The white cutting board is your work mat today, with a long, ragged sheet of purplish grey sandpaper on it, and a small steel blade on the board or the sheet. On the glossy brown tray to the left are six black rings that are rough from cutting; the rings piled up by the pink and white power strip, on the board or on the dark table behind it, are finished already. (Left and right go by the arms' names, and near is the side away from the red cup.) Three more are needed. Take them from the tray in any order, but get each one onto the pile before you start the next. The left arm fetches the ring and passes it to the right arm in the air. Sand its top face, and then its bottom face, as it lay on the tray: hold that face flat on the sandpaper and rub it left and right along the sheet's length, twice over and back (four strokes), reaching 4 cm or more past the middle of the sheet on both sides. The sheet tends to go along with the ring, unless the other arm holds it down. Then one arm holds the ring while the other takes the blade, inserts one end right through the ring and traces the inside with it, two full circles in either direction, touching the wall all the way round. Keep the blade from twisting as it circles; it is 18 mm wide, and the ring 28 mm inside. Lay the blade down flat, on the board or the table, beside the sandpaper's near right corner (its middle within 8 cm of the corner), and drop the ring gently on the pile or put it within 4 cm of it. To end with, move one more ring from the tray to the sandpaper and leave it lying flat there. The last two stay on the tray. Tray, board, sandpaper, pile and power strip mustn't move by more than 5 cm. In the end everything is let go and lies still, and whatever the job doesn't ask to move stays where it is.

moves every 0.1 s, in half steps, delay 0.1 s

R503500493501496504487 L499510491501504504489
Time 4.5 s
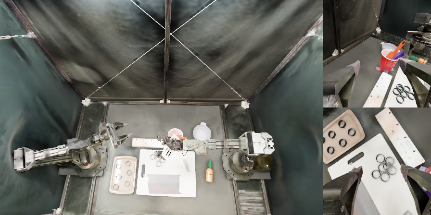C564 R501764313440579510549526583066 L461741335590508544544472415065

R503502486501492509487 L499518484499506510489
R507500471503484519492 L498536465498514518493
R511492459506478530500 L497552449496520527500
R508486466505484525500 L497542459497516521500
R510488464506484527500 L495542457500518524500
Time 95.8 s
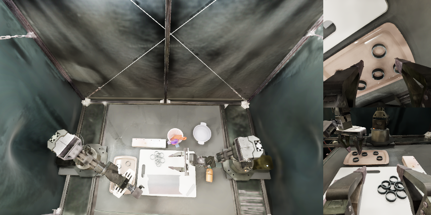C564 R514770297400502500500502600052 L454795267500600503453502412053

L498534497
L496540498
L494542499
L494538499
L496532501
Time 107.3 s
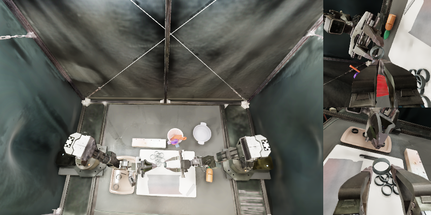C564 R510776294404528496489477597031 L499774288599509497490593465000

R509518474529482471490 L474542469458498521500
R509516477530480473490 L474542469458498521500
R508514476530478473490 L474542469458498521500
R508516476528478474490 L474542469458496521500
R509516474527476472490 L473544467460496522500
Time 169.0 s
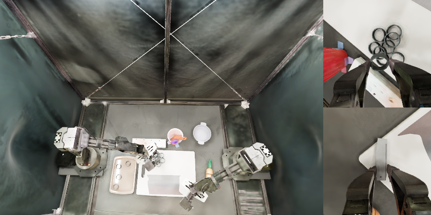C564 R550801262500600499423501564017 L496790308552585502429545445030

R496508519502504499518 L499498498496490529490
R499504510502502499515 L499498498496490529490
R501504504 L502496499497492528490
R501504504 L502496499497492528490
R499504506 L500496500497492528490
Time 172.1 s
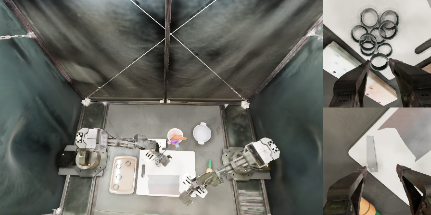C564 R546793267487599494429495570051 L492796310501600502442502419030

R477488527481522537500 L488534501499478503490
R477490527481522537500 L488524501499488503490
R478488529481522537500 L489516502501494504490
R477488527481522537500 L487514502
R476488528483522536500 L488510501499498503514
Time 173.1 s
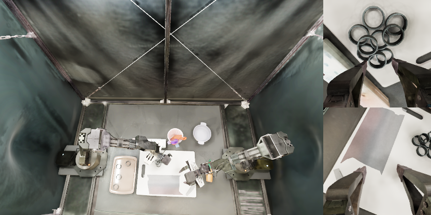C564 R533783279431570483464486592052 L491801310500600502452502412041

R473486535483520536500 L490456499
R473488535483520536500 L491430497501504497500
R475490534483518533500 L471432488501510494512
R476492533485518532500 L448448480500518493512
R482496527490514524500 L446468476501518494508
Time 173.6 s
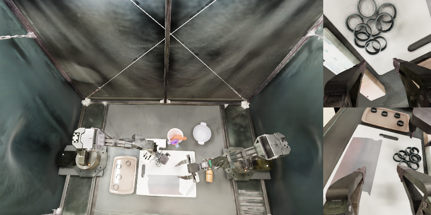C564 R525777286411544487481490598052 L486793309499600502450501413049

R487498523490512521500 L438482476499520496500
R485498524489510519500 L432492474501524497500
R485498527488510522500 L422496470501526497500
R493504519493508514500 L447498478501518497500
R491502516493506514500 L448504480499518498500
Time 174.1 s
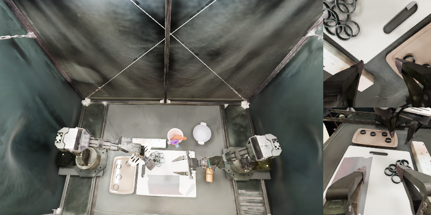C564 R520773291403525493491496600052 L472790304502600502437503422053

R490502517494506516500 L441512480500520500500
R489500519492508517500 L437512477500522500500
R488498518494508516500 L447512478500520500500
R489500512495506513500 L456512481501516502500
R492502510495504511500 L464514486499514503500
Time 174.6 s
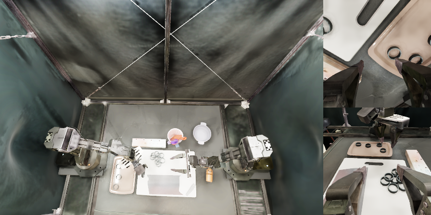C564 R517771294401513496496499600052 L461791300502600502428503431053

R495504511496502508500 L469514490499514503500
R497502509496502508500 L476512492499510503500
R497506507497502507500 L478510493501508502500
R498506504 L482508491501508502500
R498508504498502504500 L483510492499508503500
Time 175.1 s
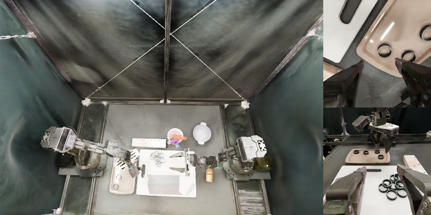C564 R515769296400504499499502600052 L454793298501600502423502437053

R501508504 L486508493499506503500
R501508504 L486508497499506503500
R501508504498500501500 L488508496501506502500
R502510503 L491506497
R502510503 L493504497
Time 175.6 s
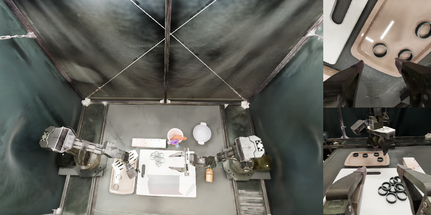C564 R514769297400501500500502600052 L452794297501600502420502439053

R502510499 L496504498
R503510501 L497504499
R504510499 L497504499
R503506501 L497504499
R502504499 L497504499
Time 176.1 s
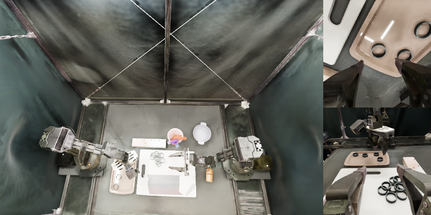C564 R514769297400501499499503600052 L451794297501600502420502440053

R502504499
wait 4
L500506500
L500510500
L502520499
L500530500
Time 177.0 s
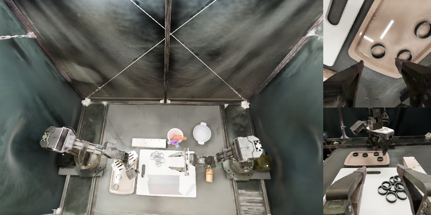C564 R514770297400501499499503600052 L451796297500600502420501440053

L502534499
L501536502
L503530501
L499526503
L499516503
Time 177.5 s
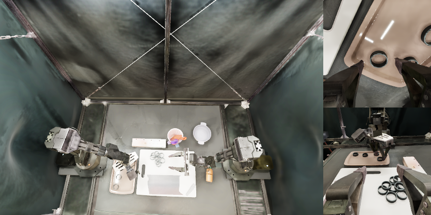C564 R514770297400501499499503600052 L451803296500600502420501441053

L501508502
hold
hold
hold
hold
L499500503498498501471
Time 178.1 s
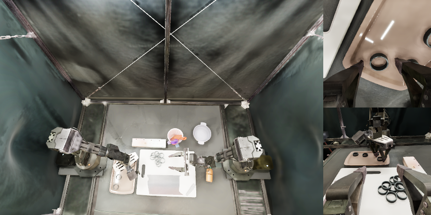C564 R514770297400501499499503600052 L451804296500600502419501441053

L501498502500498500471
L500500500500500500482
L500500500500500500493
L500498500500500500493
L500498500500500500493
L500488500
L500478500499500498504
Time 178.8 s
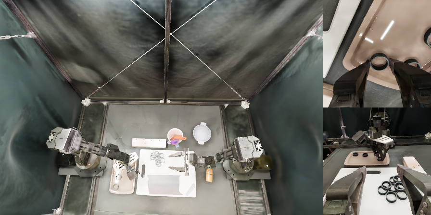C564 R514770297400501499499503600052 L451804297500600502419501441031

L506458498498500494490
L513442498498502489490
L528444498497504478504
L537452497497506466500
L544460497495508457500
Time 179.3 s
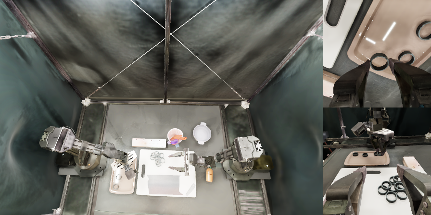C564 R514770297400501499499503600052 L452796297507600501419506442031

L542468498496510455500
L545472499498510453500
L546472500499510452500
L549470501500512454500
L549470501502512453500
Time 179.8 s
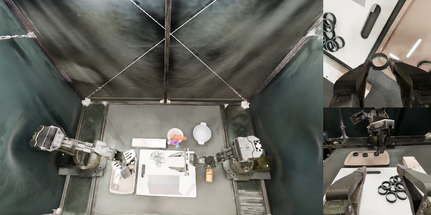C564 R514770297400501499499503600052 L462789296540592497421532448031

L553470500504510452500
L555468499505510453500
L557468498508512454500
L559466499509512453500
L562468499512512453500
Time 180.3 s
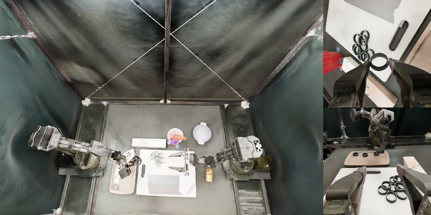C564 R514770297400501499499503600052 L474783295568573494433560457031

L561472498513510458500
L542480501509502470500
L544482501507498471500
L552480499511502466490
L563474496516506460504
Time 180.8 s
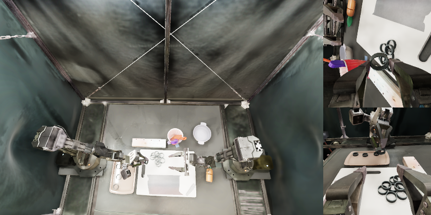C564 R514770297400501499499503600052 L485777295585552494449580468031

L567472496519506456500
L566472494521506457500
L568468493521504457500
L549472494515502468490
L543474493513502472504
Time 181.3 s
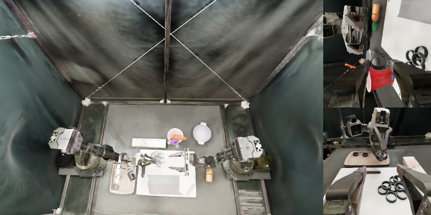C564 R514770297400501499499503600052 L498774295596527497473595483031

L540478495511500473500
L540478495511500473500
L534480494509500477490
L523482494504500485490
L520482494504500488504
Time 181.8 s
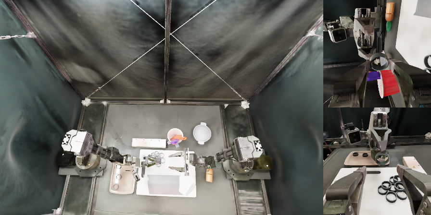C564 R514770297400501499499503600052 L505772295599512498488599492031

L522484493505500487500
L524484493506500484500
L524482493505500482500
L520482494504500485500
L513484494504500488500
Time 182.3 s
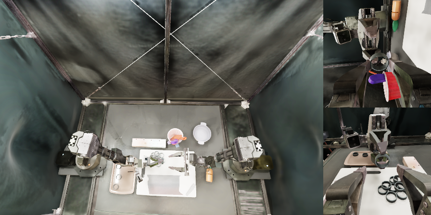C564 R514770297400501499499503600052 L508771295600505499495600496031

L510486493502500492490
L508486494500502493490
L508486494498502494504
L507486496
L507486496
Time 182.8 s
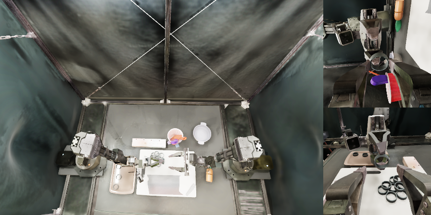C564 R514770297400501499499503600052 L509771295600502499498600498031

L506488498
L506488498
L503490498498500497490
L502494499499500498504
L502496499
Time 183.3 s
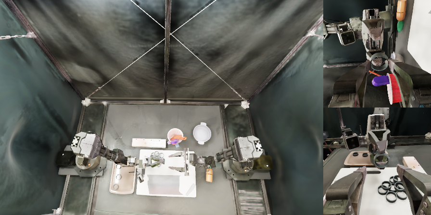C564 R514770297400501499499503600052 L510770295600501499499600498031

L501496497
L502496499500500500490
hold
L499498498502500499504
hold
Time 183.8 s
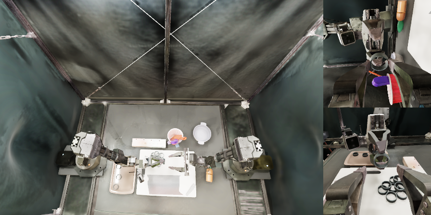C564 R514770297400501499499503600052 L510770295600501499499600497031

hold
hold
hold
R490500499
R481500501 L500500500500500500490
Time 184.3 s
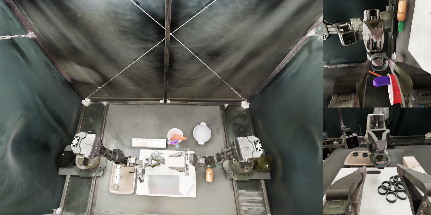C564 R514770297400501499499503600052 L510769294600500499500600498031

R477500501
R481498501 L500500500500500500504
R482496502
R481496503
R478496503
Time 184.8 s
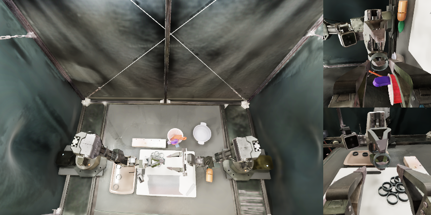C564 R511771297400502499499503600052 L510769294600500499500600498031

R478494503
R479494502
R485494503
R491494504
R492492503 L500500500500500500490
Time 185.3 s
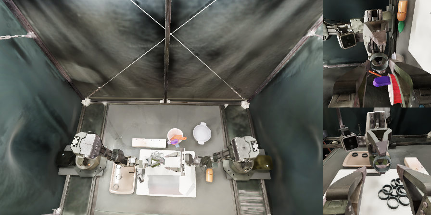C564 R509771297400502499499503600052 L510769294600500499500600498031

R492492503
R494494502 L500500500500500500504
R494492502
R495494503
R498496504
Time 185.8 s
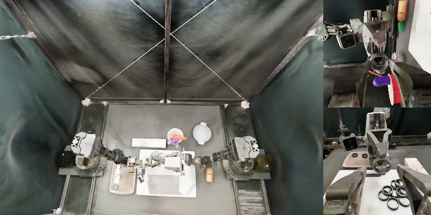C564 R508770297400502499499503600052 L510769294600500499500600498031

hold
hold
L500500500500500500490
L500500500500500500504
R499498498
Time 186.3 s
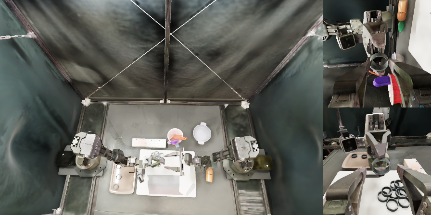C564 R508770297400501500500503600052 L510769294600500499500600498031

R496498498
R496498498 L500500500500500500490
hold
L500500500500500500504
hold
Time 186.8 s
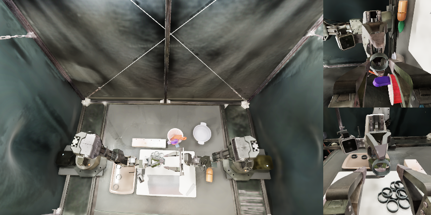C564 R507770297400501499499503600052 L510769294600500499500600498031

R502498499500500500462
R500498500500500500462
R500498500500500500475
R500498500500500500484
R500496500500500500484 L500500500500500500490
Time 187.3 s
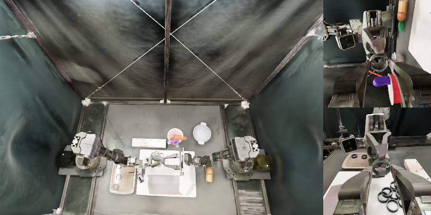C564 R507770297400501499499503600031 L510769294600500499500600498031

R500498500500500500484 L500500500500500500504
L500500500500500500514
L500500500500500500513
L500500500500500500509
hold
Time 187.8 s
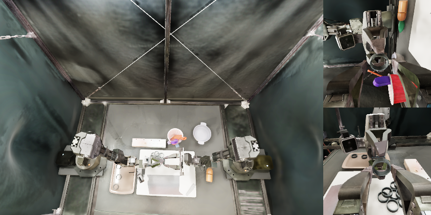C564 R507770297400502499499503600031 L510769294600500499500600498042

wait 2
L488500501
L476500500
R501504497504500495490 L455502497497500502500
R502506496507500493490 L441508494492500503500
R507514488518496483490 L451518487478502507500
R509522482524492474490 L463526481469502511500
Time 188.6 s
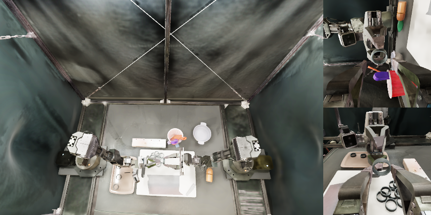C564 R507770298400504500500500600031 L503769294600500499500600495042

R513528477529488468490 L474532476462502516460
R514532474533488466490 L477538472459502518460
R515532473533486466490 L478540471456502520471
R514530471531484467490 L478542471457500522491
R512528475532482469490 L478540471457500522500
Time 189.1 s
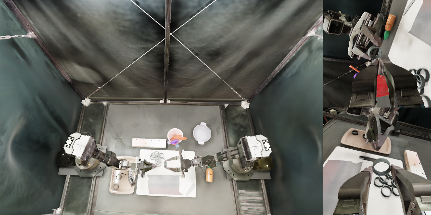C564 R510775294404527496489478597031 L498774288599509496490593465000

R510526476532482469490 L477542472458498521500
R510526476530480470490 L475542471458496521500
R509524474529478468490 L475542471458496521500
R510524476529478468490 L477542472458496523500
R510524476530476470490 L477544472458494523500
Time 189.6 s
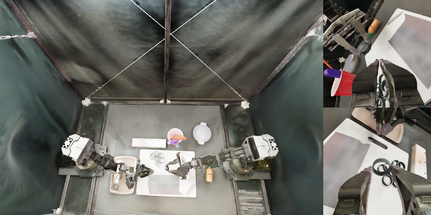C564 R512780290414550492469460586031 L494781281597521493479574436000

R511524473527476472490 L477542472460492522500
R510524476526476471490 L477542470460492522500
R512522478525474469490 L477544472461492524500
R510522479525474469490 L477544472461492524500
R510524479523472470490 L478544471461490524500
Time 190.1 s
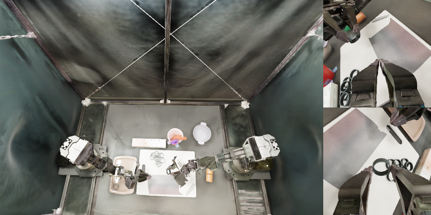C564 R514784285429570490444453568031 L490787275594533490475545415000

R512528478525472469490 L477544470461488524500
R512528475522472468490 L479546468463488525500
R512528478524470467490 L482542469463486525500
R512526478521468467490 L484540472467486522500
R513526479519468468490 L485538474468488521500
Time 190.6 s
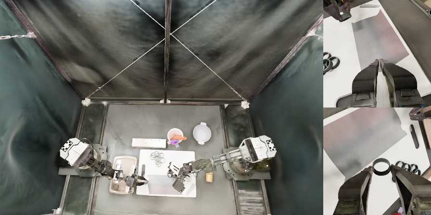C564 R516788281448585490421457545031 L486795269588545488480513403000

R513526479518470466490 L489538481480492516500
R512526478518470466490 L494536487489494509500
R512524478517468467490 L497532492496498505500
R513524479517466467490 L498530497
R513522479514466467490 L502522499
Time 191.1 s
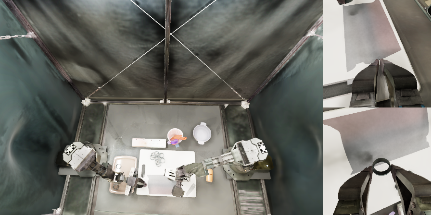C564 R518792278470595493407472521031 L484801266585551487485499401000

R513522479514468467490 L502518499
R514522481512470468490 L500514500
R512520482510470469490 L498514501
R510522486508478476490 L498512501
R506522491504488485490 L497514502
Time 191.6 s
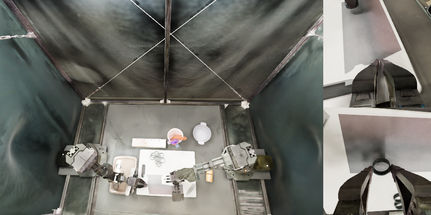C564 R520797274495600499400495495031 L485802265586549486485498401000

R504516492502492492490 L497514502
R504514495502496496490 L497514502
R504516495 L497512502
R503516493 L495512503
R504514495 L495514503
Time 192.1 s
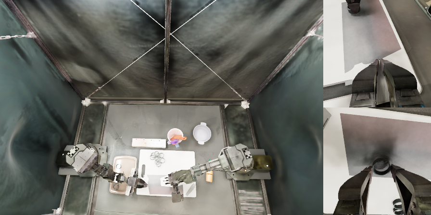C564 R520800274499600500400499491031 L485802265586549486485498401000

R507514496 L497510502
R508512497 L495510503
R509510496 L497510502
R511508498 L497510502
R511508498 L497510502
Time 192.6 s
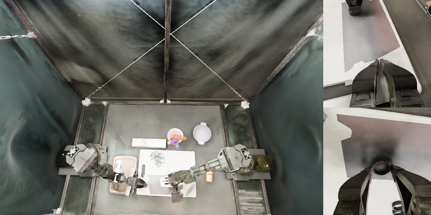C564 R519801273498600500400498490031 L485802265586549486485498401000

R511508498 L497510502
R511508498 L497510502
R509506499 L497510502
R509506499 L497510502
R508506497 L497510502
R507504496 L497510502
R505504497 L497510502
R506504498 L495510503
R506504498 L495510503
R505504497 L495510503
R503504498 L495510503
R503504498 L495510503
L495510503
L495510503
L495510503
L495510503
L495510503
L495510503
L495510503
L495510503
R503506498 L495510503
R503510498 L495510503
R503510498 L494510502
R503508498 L495510503
R503508498 L495510503
R503508498 L495510503
R503508498 L495510503
R503508498 L495510503
R503508498 L495510503
R503508498 L495510503
R503508498 L495510503
R503508498 L495510503
R503508498 L495510503
R503508498 L495510503
R503508498 L495510503
R496504498 L495510503
R491498497 L495510503
R478498496 L495510503
R465498495 L495510503
R449498493 L495510503
R437498489 L495510503
R434498491497500507490 L495510503
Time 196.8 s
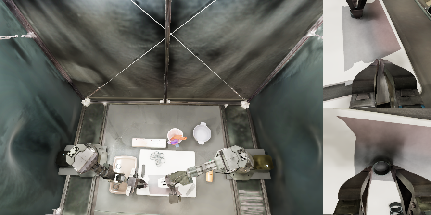C564 R517801272503600502401503490031 L485802265586549486485498401000

R432498492497500507490 L495510503
R430498496497500507490 L495510503
R430498499497500507490 L495510503
R429498502497500507490 L495510503
R432498502499500506490 L495510503
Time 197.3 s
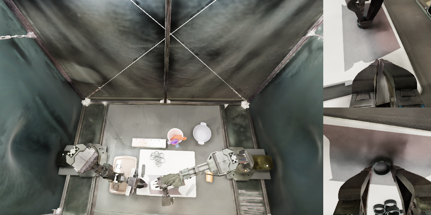C564 R506801269503600501401503489031 L485802265586549486485498401000

R431498505499502506490 L495510503
R430498506497502507490 L495510503
R431498508497502507490 L495510503
R435498510497502507490 L495510503
R444496514498502508490 L495510503
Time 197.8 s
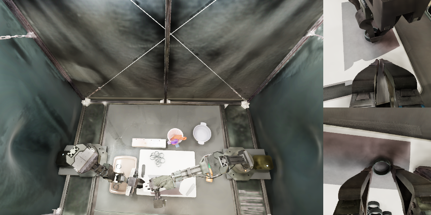C564 R496801267503600501401503489031 L485802265586549486485498401000

R452498515500502507490 L495510503
R463498517500502507490 L495510503
R472498519499502506490 L495510503
R480500521499502506490 L494510502
R486502522499502506490 L494510502
